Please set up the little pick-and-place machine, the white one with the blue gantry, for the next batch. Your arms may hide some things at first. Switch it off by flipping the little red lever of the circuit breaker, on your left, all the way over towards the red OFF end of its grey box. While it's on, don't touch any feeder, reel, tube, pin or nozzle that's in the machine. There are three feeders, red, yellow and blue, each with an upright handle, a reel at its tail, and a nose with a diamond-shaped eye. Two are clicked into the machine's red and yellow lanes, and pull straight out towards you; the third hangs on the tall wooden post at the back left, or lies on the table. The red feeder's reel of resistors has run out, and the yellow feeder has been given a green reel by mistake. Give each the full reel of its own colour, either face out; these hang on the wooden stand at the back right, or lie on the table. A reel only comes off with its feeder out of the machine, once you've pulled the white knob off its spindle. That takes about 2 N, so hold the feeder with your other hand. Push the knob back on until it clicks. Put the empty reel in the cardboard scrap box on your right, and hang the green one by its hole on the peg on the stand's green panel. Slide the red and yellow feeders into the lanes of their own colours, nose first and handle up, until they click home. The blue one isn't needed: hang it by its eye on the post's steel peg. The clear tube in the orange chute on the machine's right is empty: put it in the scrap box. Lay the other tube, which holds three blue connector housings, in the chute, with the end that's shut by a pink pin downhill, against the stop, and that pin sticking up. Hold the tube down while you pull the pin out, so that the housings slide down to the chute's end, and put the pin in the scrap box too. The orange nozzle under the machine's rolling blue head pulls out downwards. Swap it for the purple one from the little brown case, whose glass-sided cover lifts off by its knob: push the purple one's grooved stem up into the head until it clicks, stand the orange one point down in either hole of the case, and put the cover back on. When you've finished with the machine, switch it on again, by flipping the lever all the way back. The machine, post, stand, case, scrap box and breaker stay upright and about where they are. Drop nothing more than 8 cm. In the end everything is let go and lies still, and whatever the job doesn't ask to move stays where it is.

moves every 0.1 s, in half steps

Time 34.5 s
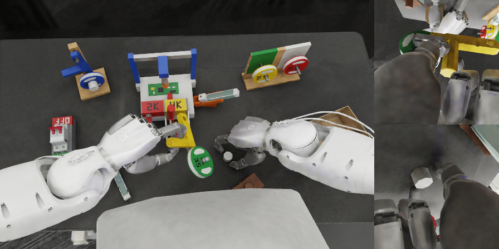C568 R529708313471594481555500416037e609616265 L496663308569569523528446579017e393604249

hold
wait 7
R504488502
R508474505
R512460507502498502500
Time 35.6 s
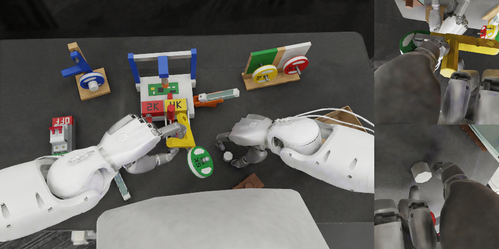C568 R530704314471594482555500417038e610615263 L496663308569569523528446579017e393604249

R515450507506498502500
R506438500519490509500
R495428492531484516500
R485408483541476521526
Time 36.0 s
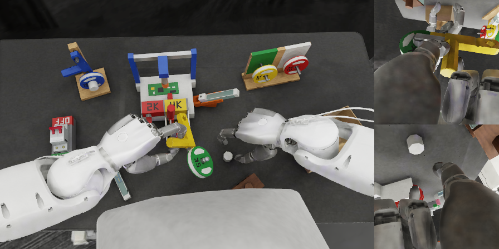C568 R529689313464593495562520424044e617610257 L496663308569569523528446579017e393604249

R476392474546468526526
R472394472544466525531
R470400472543466521522
R468416471537468515512
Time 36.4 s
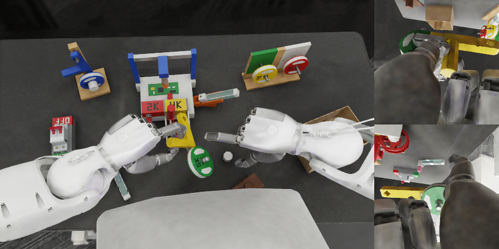C568 R523667307447584513572553454082e622606250 L496663308569569523528446579017e393604249

R470432474529472510505
R470454476523478508500
R472472478520482506500
R477488484512488503500
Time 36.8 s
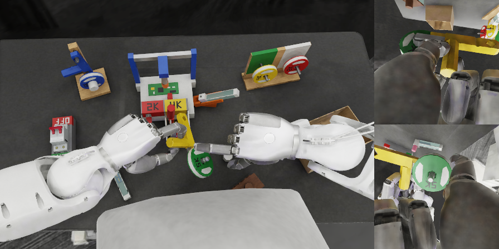C568 R517658302440578518574562475084e622605250 L496663308569569523528446579017e393604249

R483502493506494502500
R490504495
hold
hold
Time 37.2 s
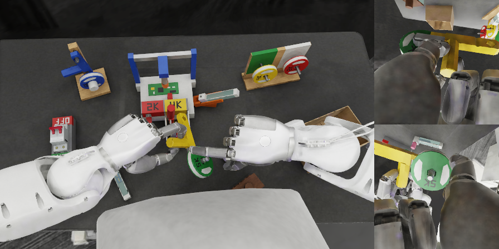C568 R515658301439577518574563478084e622606251 L496663308569569523528446579017e393604249

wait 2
R494512500500498504500
R486524499499496510500
R480526496499496508500
R478524494
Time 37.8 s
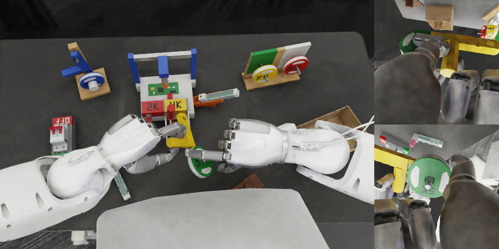C568 R512662301435574517572567479084e620608254 L496663308569569523528446579017e393604249

R482520495
R484516497
R490508499500500502469
R498502500500500502469
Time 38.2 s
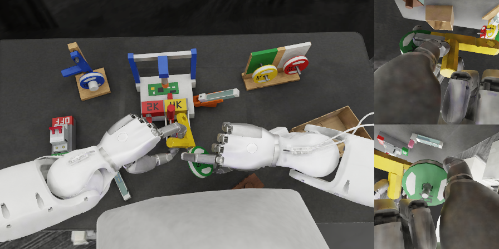C568 R509666300435574516571567479067e618609256 L496663308569569523528446579017e393604249

R500502500500500500490
R500500500500500500492
R500500500500500500492
R500500500500500500492
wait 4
R510490503
R518482503
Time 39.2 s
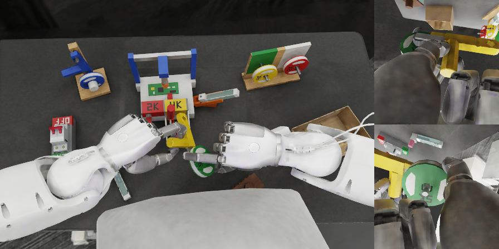C568 R511664300435574516571567479065e618609255 L496663308569569523528446579017e393604249

R526476506
R529472508
R529480510
R527488510
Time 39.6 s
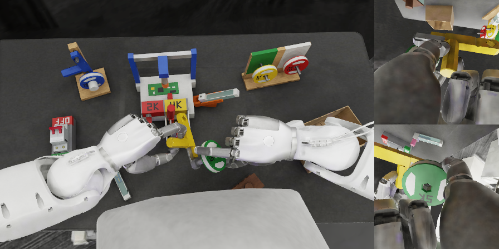C568 R516660302435574516571567479065e621607251 L496663308569569523528446579017e393604249

R539510521499504490490
R552530532498508480490
R565552545498512470490
R572570554501516462490
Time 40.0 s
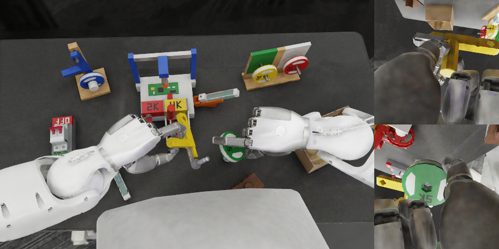C568 R529669310451585520580553473065e622605251 L496663308569569523528446579017e393604249

R572582558501518454490
R570588561504520450490e479480537
R560584557506518450490e470478546
R554578552506516448490
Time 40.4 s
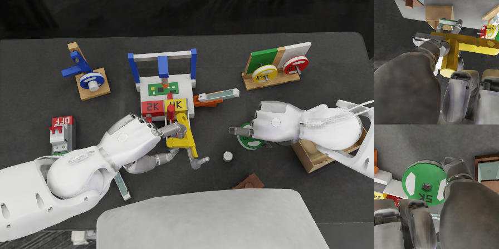C568 R544687323489596527590521462065e617603257 L496663308569569523528446579017e393604249

R541568541507514454490
R530560530507512462490
R515554515504506476490e461490543
R504550504501502488490e461488539
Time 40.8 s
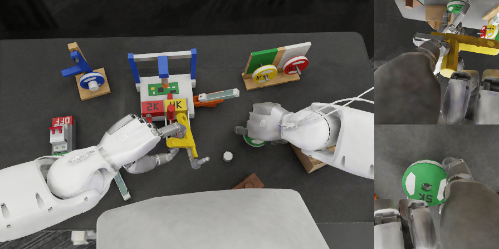C568 R549701328514594531589501455065e610602266 L496663308569569523528446579017e393604249

R500536504
R500528500
R500520500
R498514500e479486518
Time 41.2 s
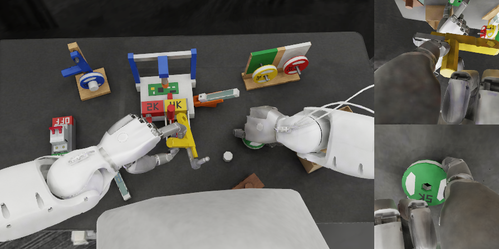C568 R550706328515594530589500455065e607603269 L496663308569569523528446579017e393604249

R498506500500500500524e481482517
R500498502502500500524
R500500500500500500513
hold
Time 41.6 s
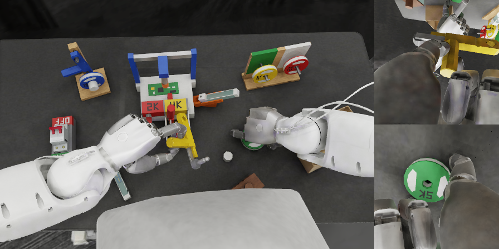C568 R549707328515594531589500455083e605601271 L496663308569569523528446579017e393604249

hold
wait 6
R498486496
R497474492
R497470490
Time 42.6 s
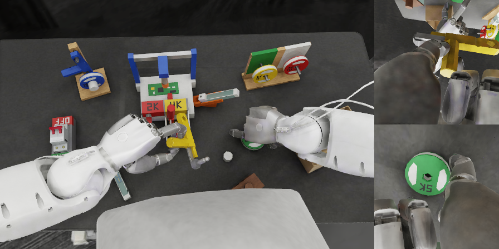C568 R549703327515594531590500455083e606599270 L496663308569569523528446579017e393604249

R497468490e498462500
R499474492496508506500e498466500
R496478494489514511500
R495474490478524520500
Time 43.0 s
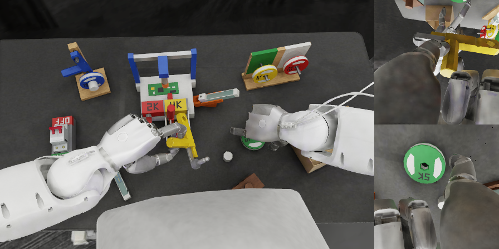C568 R548697325511597523585503448083e607594268 L496663308569569523528446579017e393604249

R491466489474532528500
R491462491467540536500
R491460491463544541500
R492462495463544543500
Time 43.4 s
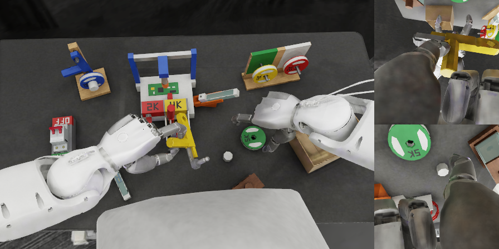C568 R545689323489599500567508426083e612595263 L496663308569569523528446579017e393604249

R492466501461546543500
R492470505461546543500
R493472508462544545500
R495476512464544545500
